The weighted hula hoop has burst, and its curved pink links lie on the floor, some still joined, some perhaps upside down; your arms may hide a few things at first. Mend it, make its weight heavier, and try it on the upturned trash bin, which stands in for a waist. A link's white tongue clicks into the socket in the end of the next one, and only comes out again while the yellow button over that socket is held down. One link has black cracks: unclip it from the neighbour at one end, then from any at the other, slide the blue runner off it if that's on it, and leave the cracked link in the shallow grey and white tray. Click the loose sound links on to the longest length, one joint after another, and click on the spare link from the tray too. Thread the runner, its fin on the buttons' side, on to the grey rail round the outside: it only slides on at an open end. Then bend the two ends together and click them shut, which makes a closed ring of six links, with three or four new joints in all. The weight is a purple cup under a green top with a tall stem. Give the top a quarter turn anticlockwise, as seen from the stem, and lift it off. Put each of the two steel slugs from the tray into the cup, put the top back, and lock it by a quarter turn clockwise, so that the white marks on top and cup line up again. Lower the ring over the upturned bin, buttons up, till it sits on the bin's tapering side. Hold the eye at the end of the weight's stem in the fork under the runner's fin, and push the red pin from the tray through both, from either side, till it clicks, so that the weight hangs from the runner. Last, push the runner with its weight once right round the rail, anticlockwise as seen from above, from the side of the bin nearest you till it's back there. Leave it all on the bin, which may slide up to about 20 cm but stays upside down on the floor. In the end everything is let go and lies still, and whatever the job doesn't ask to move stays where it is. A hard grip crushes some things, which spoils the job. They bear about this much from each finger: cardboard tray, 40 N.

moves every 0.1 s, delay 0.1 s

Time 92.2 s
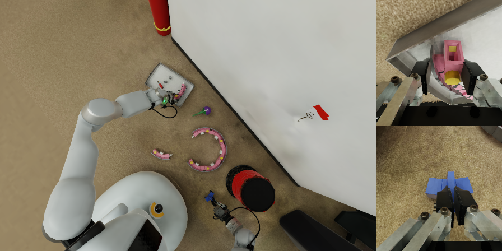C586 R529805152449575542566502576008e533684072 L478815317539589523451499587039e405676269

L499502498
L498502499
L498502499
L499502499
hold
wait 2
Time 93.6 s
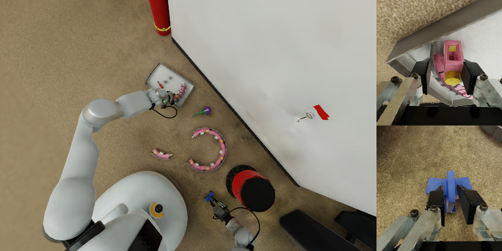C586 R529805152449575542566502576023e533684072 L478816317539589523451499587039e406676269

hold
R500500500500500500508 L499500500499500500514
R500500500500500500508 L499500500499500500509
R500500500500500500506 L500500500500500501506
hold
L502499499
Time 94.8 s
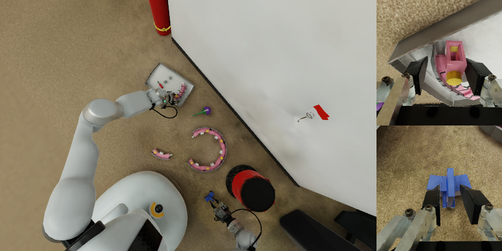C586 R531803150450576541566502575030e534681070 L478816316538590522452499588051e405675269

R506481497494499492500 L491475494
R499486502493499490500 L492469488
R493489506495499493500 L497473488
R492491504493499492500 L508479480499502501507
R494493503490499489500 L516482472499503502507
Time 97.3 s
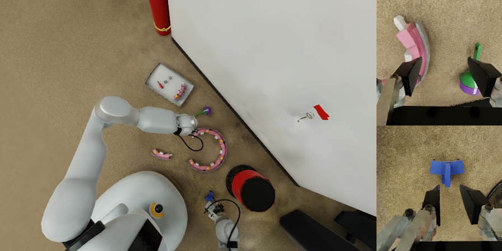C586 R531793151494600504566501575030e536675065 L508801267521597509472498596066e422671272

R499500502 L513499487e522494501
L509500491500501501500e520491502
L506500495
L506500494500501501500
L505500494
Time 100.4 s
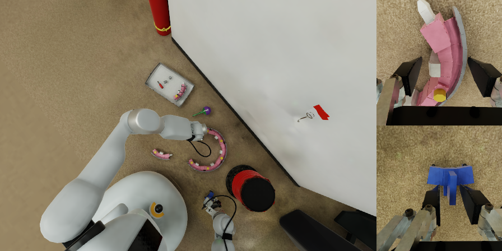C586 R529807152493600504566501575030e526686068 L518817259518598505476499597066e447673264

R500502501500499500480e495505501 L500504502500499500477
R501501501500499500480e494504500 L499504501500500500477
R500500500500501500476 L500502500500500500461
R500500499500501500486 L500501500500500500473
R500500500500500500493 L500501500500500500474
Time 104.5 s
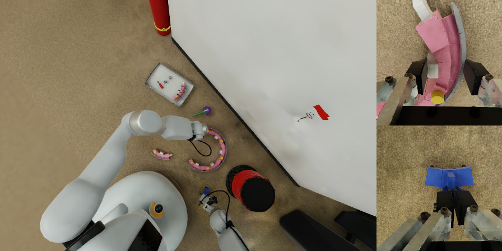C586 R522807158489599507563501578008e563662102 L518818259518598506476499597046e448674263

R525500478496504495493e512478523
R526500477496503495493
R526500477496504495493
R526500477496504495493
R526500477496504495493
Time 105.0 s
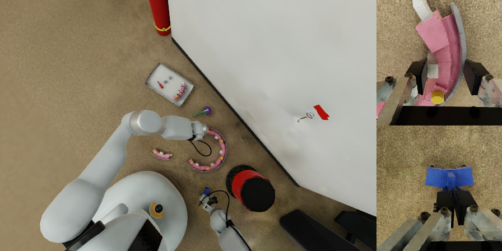C586 R522807158489599507563501578008e564660107 L518818259518598506476499597046e448674263

R526500477496504495493
R526500477496504495493
R526500477496504495493
R526500477496504495493
R526500477496504495493
R500500500500500500493
hold
R511500490498502498493
R530501477496505495493
R530501477496504494493
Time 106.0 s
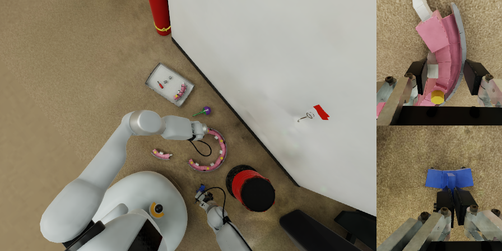C586 R515807163484598510560501580008e564662109 L518818259518598506476499597046e448674263

R530501478496504494493e502492488
R529501478496504495493e502492488
R516502481496504498493
R508502481496502499493
R504504480496501499493
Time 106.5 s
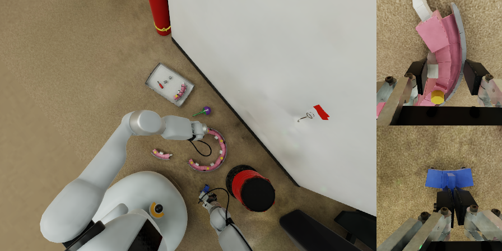C586 R522806161489599509562500578008e564660107 L518818259518598506476499597046e448674263

R502503484
R500501492
R499496494
R499492496
R498483502500503500493 L500500499
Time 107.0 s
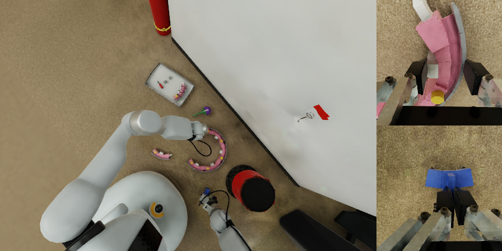C586 R522806158489599507563501578008e564659106 L518818259518598506476499597046e448674263

R496477507500505500493
R487477517500510500493 L500499499
R482479523499515500493e500501506 L499497499499500500490
R476482526499517501493e499507510 L496496499499498500490
R477484527499517500493 L494496501499496500490
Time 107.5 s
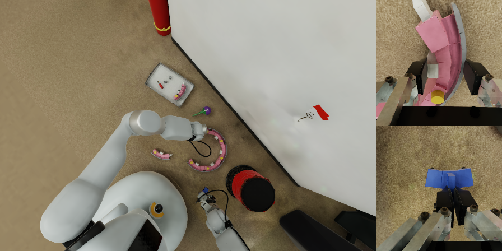C586 R517797164491599506577503564008e565657106 L518817258518598506476499597046e447674264

R476485527499517500493 L489496503500491500490e491495507
R474486526499517501493 L483497504500487500490e485497508
R479485526500516499493 L476498504500485500490
R479486525500517499493e498506525 L474499504500483500490
R476485526499517500493e495510523 L474499501500483501490
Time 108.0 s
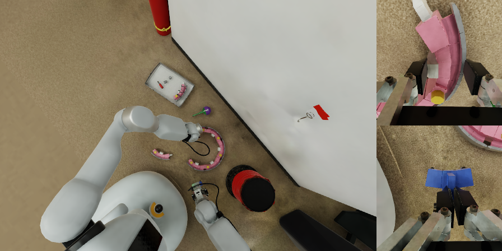C586 R507790177493600507594504535008e564661117 L510817259516598509456499590046e440674267

R477485527500516500493 L477498498500483500490
R477485527500517500493 L478498497500482500490
R474486525500518501493e493510527 L477498497500482500490
R475485528501518501493e494503535 L481498497500484499490
R480485526500517499493 L482498496500485500490
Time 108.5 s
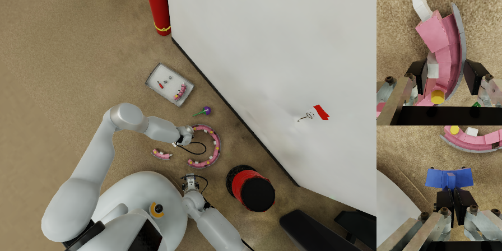C586 R495782190495600507600505501008e560668128 L498817259512598514430499571046e429676268

R480486526500517500493 L486499497500488500490
R477487526500518501493e487512525 L491500498500491500490
R479494525500518500493e484514524 L496501501500495500490
R481500525501518499493 L499500503
R482512520500519500493 L499500503
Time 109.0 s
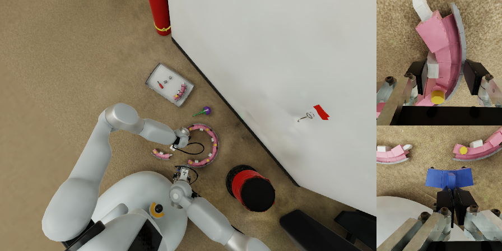C586 R486777203498600508595504469008e554674141 L493817257510598515419499559046e424677268

R482520518500518501493 L499500503
R485524516500518500493 L499500504
R488523514500516500493 L499500504
R491518510499511500493 L499500503
R494514509500509500493 L499500502
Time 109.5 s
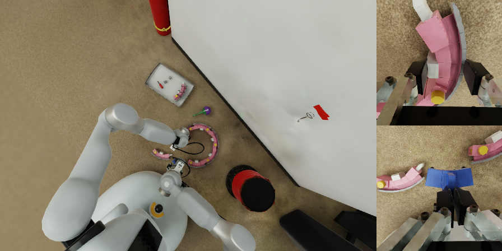C586 R478787212500600508581505441008e542686147 L493818257510598515419499559046e424677268

R494512508500509500493 L499500502
R495511506500507500493
R496509506500506500493
R497507505500505500493
R498505504500503500493
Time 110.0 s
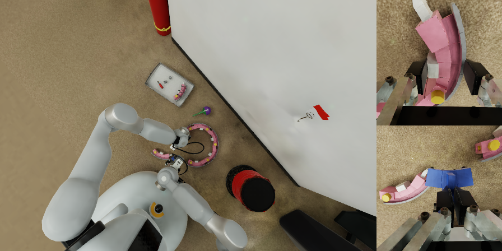C586 R475791215501600508573505432008e536691148 L493818257510598515419499559046e424677268

R498505504500503500493
R497505505500504500493
R496505505501504500493
R498505503500503500493
R499503501
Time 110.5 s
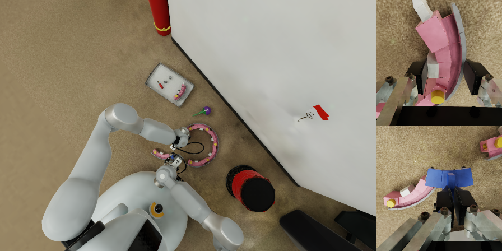C586 R474793216502600508569505428008e534692149 L493818257510598515419499559046e424677268

hold
hold
hold
R505502499500502499493
R511503497499503498493
R518508494499504497493
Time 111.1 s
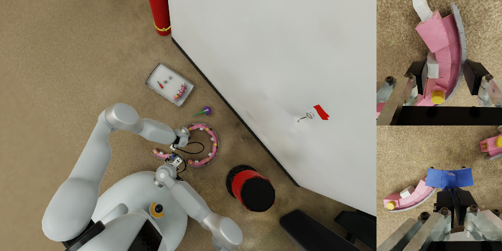C586 R475794216502600508568504427008e533693149 L493818257510598515419499559046e424677268

R522511494499505496493
R515508495499504497493
R507511497
R504514498
R504515498
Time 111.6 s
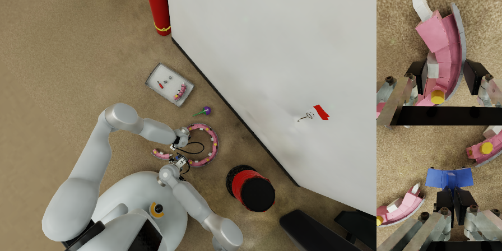C586 R482800214507600506563501423008e533693147 L493818257510598515419499559046e424677268

R502509499
R501507500
R500507500
R500508500e493507496
R500508500e492508495
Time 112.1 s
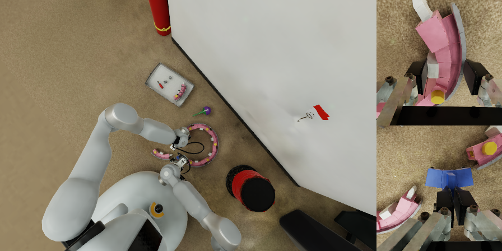C586 R482804214507600506564500423008e532695147 L493818257510598515419499559046e424677268

R500506499
R501506500
R501506501
R500504500
hold
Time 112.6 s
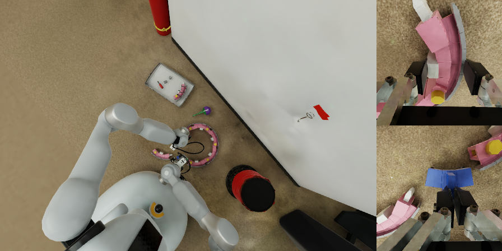C586 R482806214507600506563500423008e530697146 L493818257510598515419499559046e424677268

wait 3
R501500500
R502500499500499499493
R504500497500497499493
R505500495500495499493
R507499495501494499493
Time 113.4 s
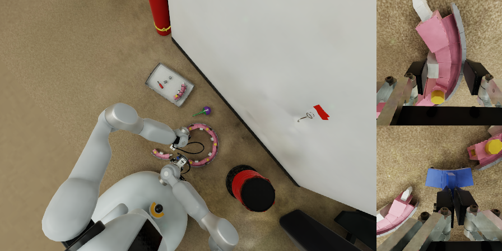C586 R483807212508599506566500425008e531696145 L493818257510598515419499559046e424677268

R507499494500493500493e507499489
R508499493500493500493e507499488
R507499493500494500493
R506499494500493500493
R508499496500493500493
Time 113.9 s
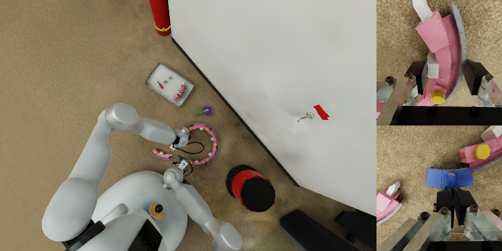C586 R486807209507599507575500434008e534695141 L493818257510598515419499559046e424677268

R507499497500496500493
R506499497500497500493e503500491
R505499497500495500493e503501490
R504499496500496500493
R503499497500497501493
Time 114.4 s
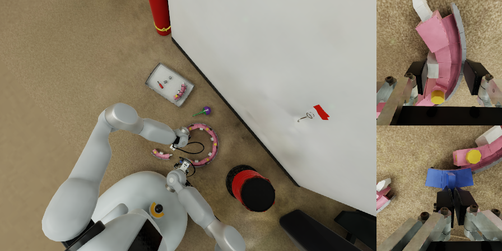C586 R488807208507599508580499440008e536694139 L493818257510598515419499559046e424677268

R504499497500496500493
R505499498
hold
hold
hold
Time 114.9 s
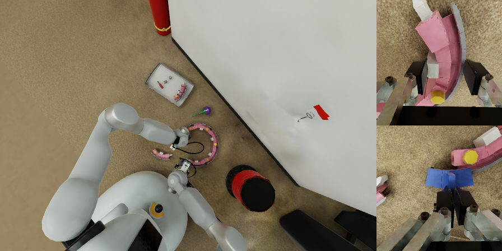C586 R489807207506599508583499444008e538693138 L493818257510598515419499559046e424677268

R503499498501498500493
R506500497501496500493
R510500494500492500493
R513499493500489500493
R516499493500489500493
R516500493500489500493e512491491
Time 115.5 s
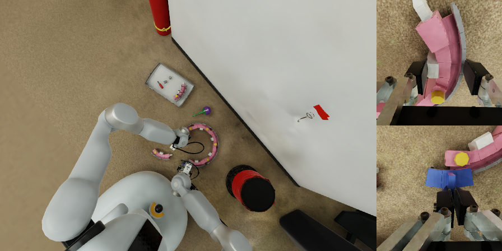C586 R494807204504599510590500457008e543689136 L493818257510598515419499559046e424677268

R516500494500488499493e511491493
R515499495500489500493
R517499496500488500493
R520499496500486499493
R522499496500484499493
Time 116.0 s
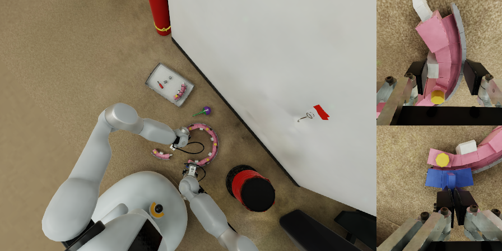C586 R501807202502599511598500479008e550682135 L493818257510598515419499559046e424677268

R525499497500483500493e519471513
R527500499500483500493e518467519
R530500500500482498493
R529500502500482498493
R528500504500482499493
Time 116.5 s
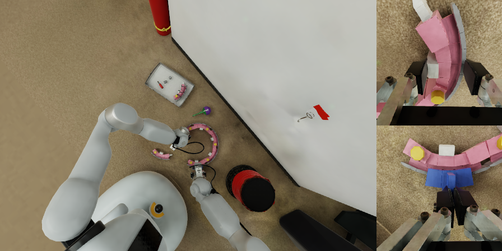C586 R511806201498599511599501512008e557670141 L493818257510598515419499559046e424677268

R529500507500482499493e506470527
R528499508499484499493e503471530
R521499506500489498493
R518500506501492499493
R514500507500492500493
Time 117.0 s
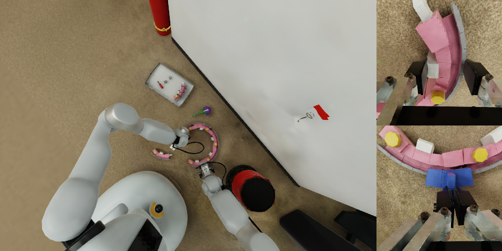C586 R520806203495599510593501536008e559660149 L493818258510598515419499559046e424677268

R517499509500493499493e498489514
R513500507501494499493e498491512
R512500506501494499493
R510500505500495499493
R509499506500496499493
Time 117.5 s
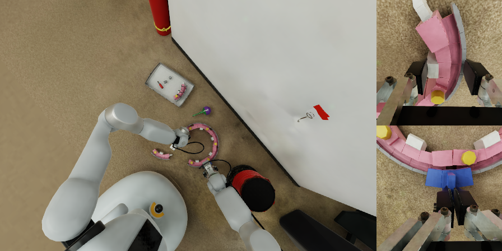C586 R526806205495599509588500547008e558656154 L493818258510598515419499559046e424677268

R509499506500496500493
R509500505501496500493
R507500505
R503499502
R501499502
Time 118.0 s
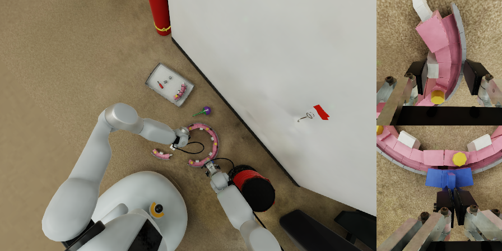C586 R528806206494599509586500551008e558655155 L493818258510598515419499559046e424677268

hold
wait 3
R501500501500500500517
R501500501500500500517
R500500501500500499514
hold
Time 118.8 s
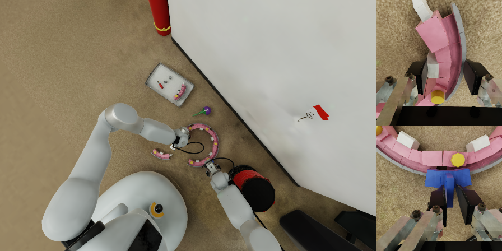C586 R528806207495599509586500551021e558655155 L493818258510598515419499559046e424677268

R498500499
hold
hold
L500500499500500500514
hold
R500491498500500500506 L500500500500500500518
